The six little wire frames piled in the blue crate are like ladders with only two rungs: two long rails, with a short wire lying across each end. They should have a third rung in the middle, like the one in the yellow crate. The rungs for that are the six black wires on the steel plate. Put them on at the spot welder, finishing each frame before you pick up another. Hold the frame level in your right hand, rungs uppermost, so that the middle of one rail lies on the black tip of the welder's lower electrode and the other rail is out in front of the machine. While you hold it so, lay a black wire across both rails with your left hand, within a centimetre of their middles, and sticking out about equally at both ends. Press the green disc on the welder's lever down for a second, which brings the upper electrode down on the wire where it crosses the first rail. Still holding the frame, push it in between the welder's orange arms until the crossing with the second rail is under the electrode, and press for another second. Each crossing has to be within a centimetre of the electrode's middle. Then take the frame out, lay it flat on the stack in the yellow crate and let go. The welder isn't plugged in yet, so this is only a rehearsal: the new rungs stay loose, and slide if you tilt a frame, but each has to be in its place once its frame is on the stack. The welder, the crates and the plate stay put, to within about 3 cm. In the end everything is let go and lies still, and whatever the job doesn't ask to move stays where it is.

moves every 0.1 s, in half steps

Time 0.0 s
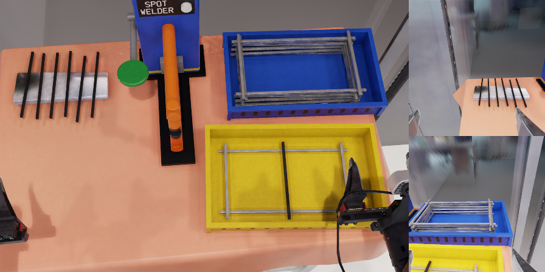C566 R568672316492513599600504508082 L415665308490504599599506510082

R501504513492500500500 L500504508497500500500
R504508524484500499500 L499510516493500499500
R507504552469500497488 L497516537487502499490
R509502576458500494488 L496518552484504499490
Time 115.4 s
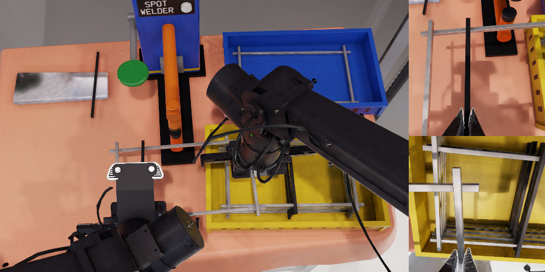C566 R520688320502600500600498510005 L475687309496573568600504502005

R476498501 L521480510511494489497
R492498503 L516480513510496490497
L513478516511496491497
L513478516511496491497
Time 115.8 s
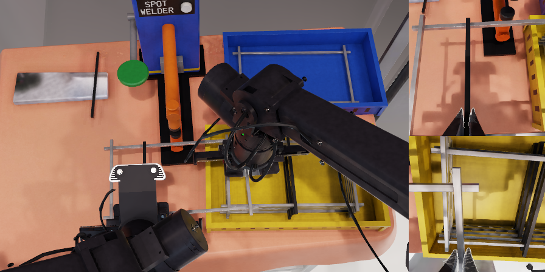C566 R518688320502600499600498508005 L475687309496573568600503503005

L513478516511496491497
L513480516511498491497
L513482513508498491497
L509488508506498494497
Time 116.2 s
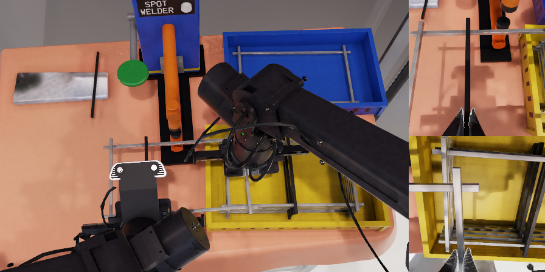C566 R518687320502600499600498508005 L477686310497571571600500504005

L504492504
L501496501
hold
hold
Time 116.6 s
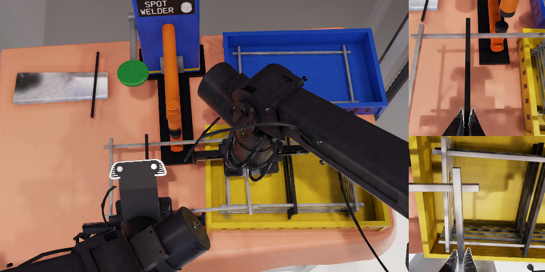C566 R518687320502600500600498508005 L477685311497570571600499505005

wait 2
R497500511 L511504508
R496500527 L521508518
R496500535499498499496 L537518531
R497498534 L548522539
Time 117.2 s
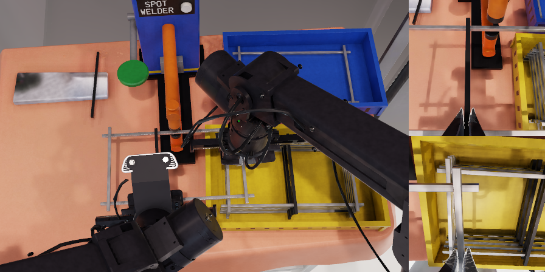C566 R517687325502600500600498507005 L481686314497570572600499505005

R500502517 L548520534
R503506503 L542514525
R501514499 L524514513
R501520499 L508518503
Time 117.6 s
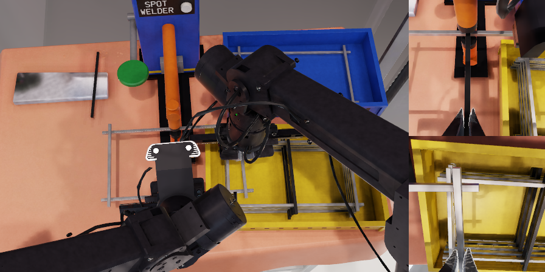C566 R517689327503600499600497508005 L488689319497569572600498506005

R501514499 L501518499
R500506500 L500516497
L500512497
L500510497
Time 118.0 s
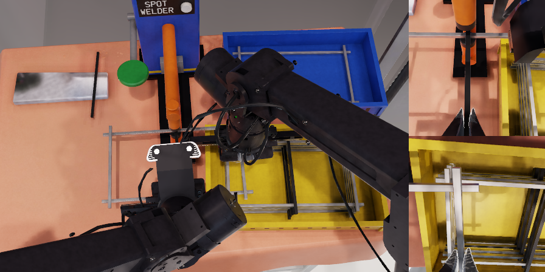C566 R517690327503600499600497508005 L489690320497569572600498506005

L500510497496500501514
L500508497496500501512
L499508496497502503508
L499506496
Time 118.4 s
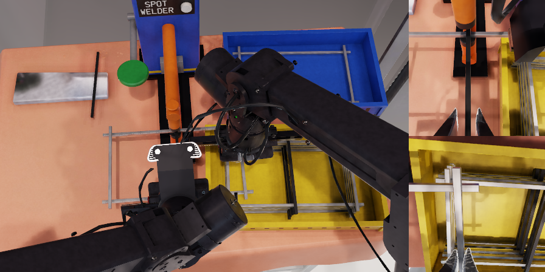C566 R517690327503600499600497508005 L489690320497569572600499506016

L500504497
L500504497
hold
hold
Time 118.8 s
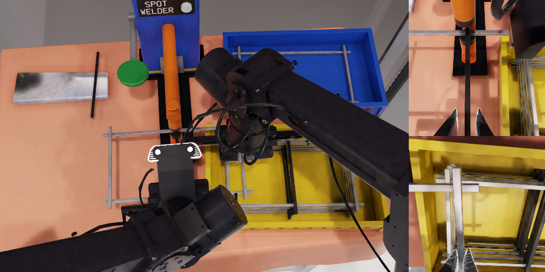C566 R517690327503600499600497508005 L489690319497570572600499505016

hold
L500484500
L500468500
L476444493501508499500
L449430486501516499500
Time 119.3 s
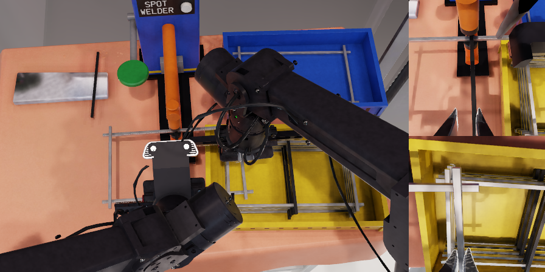C566 R517690327503600499600497508005 L487686318498570571600499503016

L436418507501528499500
L439416530501536501500
L458434571503538503500
L475456599503536503500
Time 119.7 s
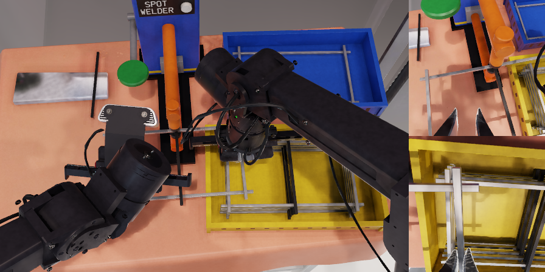C566 R517690327503600499600497508005 L475671327512570570599499484016

L486470624504536501500
L490472634504536499500
L493472629504532499500
L495472619504530499500
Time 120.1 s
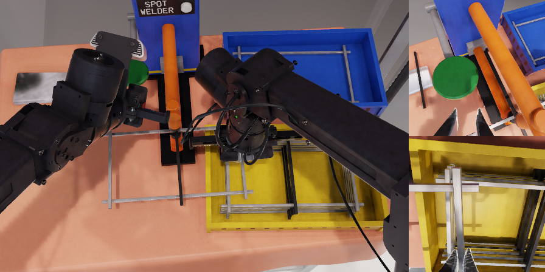C566 R517690327503600499600497508005 L471668352524571566594499467016

L499492581504524499500
L502516547504516499500
L507526521504510499500
L507522513506504497500
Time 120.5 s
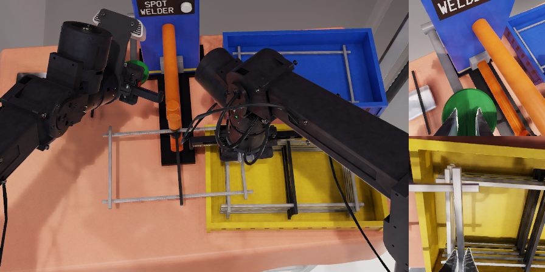C566 R517690327503600499600497508005 L470671360529570565592500460016

L504526507
L501536501
L501530499
L501520496
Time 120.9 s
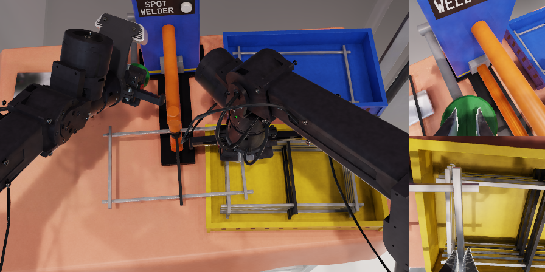C566 R517690327503600499600497508005 L471674361530568567591500460016

L500514494
L499514496
L499516496
L499514496
L500514494
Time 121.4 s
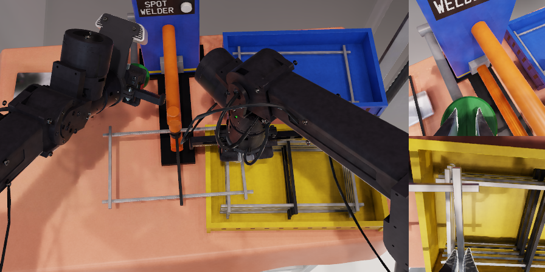C566 R517690327503600499600497508005 L471674361530568567591500460016

L500514494
L500512494
L500512494
L500512494
L500510494
L500490494
L499468493
L499468493
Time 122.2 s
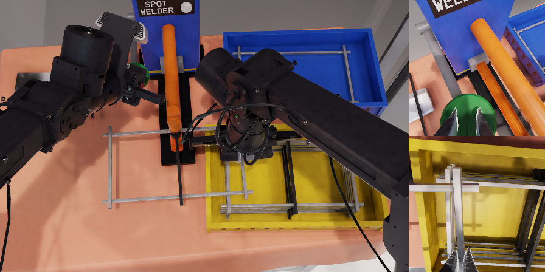C566 R517690327503600499600497508005 L471673361529570565591500459016

L500466497
R500494511 L500472503
R499490521 L500476503
R493488550 L500478503
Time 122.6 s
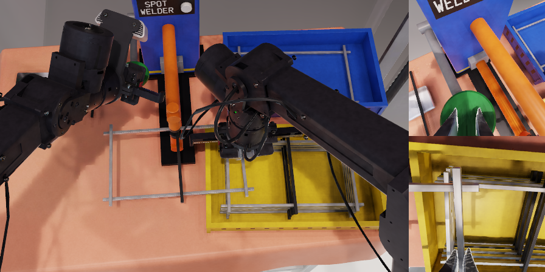C566 R517689330504600498600497508005 L471672360529571564591499459016

R489488574 L500478503
R488488586 L500478503
R490488586503498500496 L500478503
R492490585 L501482504
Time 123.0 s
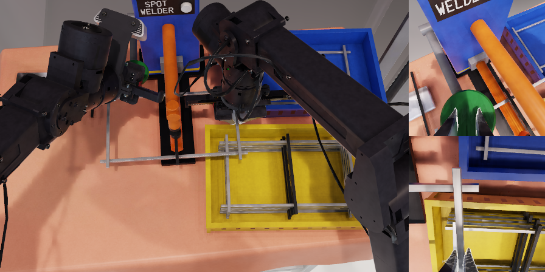C566 R514688346503600499600497508005 L471671360529571564591499459016

R493494581 L501486504
R496496561 L500488506
R499496538 L500488506
R499494518 L501490504
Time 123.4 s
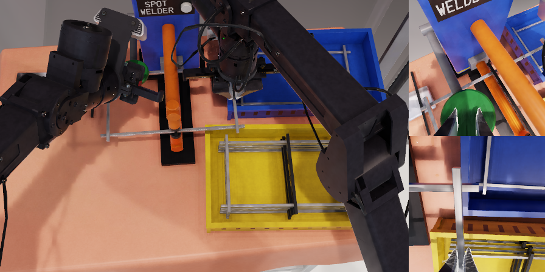C566 R514688356504600499600496508005 L471671360529571564591499459016

R499494507 L501492504
R499496504 L501492504
R497496506 L501494504
R497496506 L501496504
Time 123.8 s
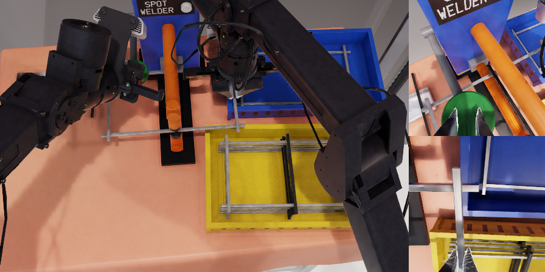C566 R514688356504600498600496509005 L471670360530570565591499459016

R497496506
R497496506
R497496506
R499498504
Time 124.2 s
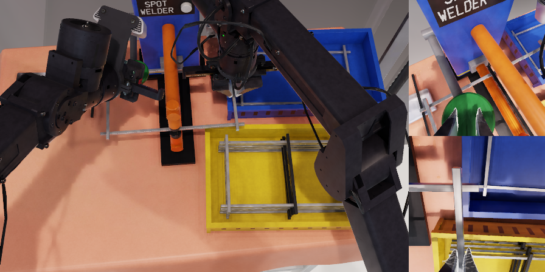C566 R514687357503600499600497509005 L471670360530570565591499459016

hold
hold
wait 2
R500508500
R497518500
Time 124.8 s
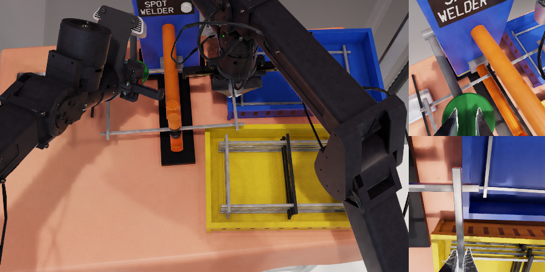C566 R514688357503600499600497509005 L471670361530570565591499459016

R497516500 L500514500
R499510501 L500528500
L499540499
R501498501 L499542499
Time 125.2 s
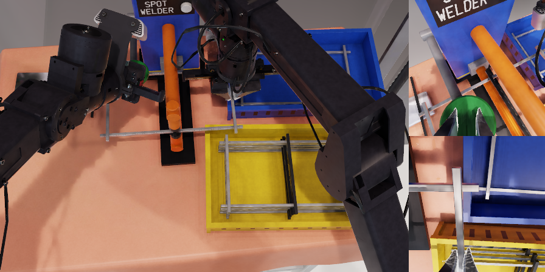C566 R513690357502600498600498509005 L471671361531567567591499459016

L499536496
L496534493492500503500
L496530490492500503500
L494528489492500503500
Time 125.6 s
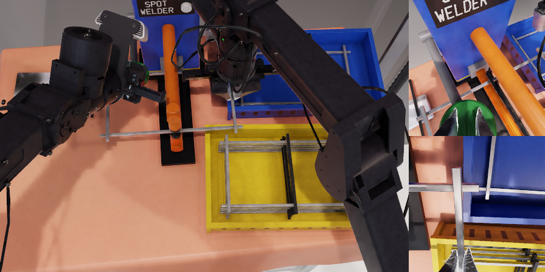C566 R513690357503600499600498509005 L472672362531566568591499459016

L494528489490500504500
L496528487490500504500
L494526489492500503500
L496520490492500503500
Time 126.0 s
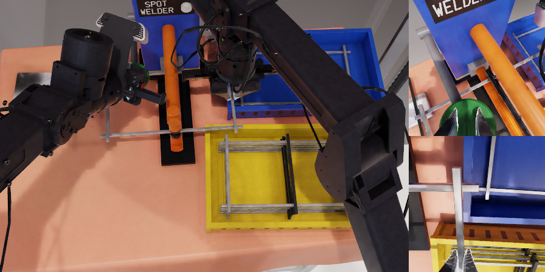C566 R513690357503600499600497509005 L472674362531567568591499459016

L497516492494500503500
L497514492494500503500
L497512494
L497512494
L497488494
L497466494
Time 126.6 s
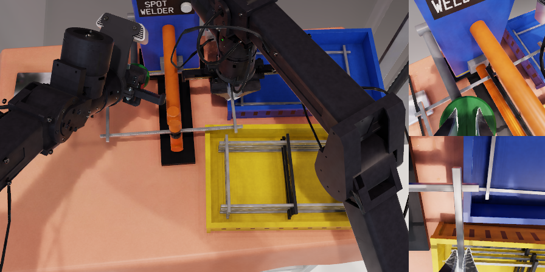C566 R513690357503600499600497509005 L471674361530568566591499459016

L499464496
L501462504
R501496487 L490462507508496497500
R503490475 L477460509510494496500
